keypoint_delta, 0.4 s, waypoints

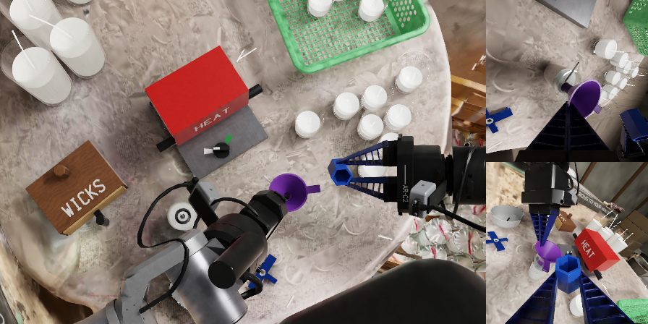R 159 890 164, -97 23 2, -11 -55 83, 30. L 58 943 116, 36 81 46, 48 -58 66, 2. Camera 1044, 0 98 20, 100 0 0

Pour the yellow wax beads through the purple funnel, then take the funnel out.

R507547451490466557519497555 L500500500498502497502497503
